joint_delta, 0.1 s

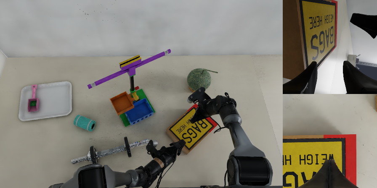R joints -1 93 -60 16 46 -50, 344 -274 125, 25 15 -96, 61 -79 3, 0. L joints -79 119 -55 -40 -45 -69, 199 -179 112, 60 -73 -34, 22 -26 94, 35. Camera -2 -7 1046, 43 -1 -90, -2 -100 0

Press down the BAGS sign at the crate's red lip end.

R482519497483512483500 L500500500500500500499
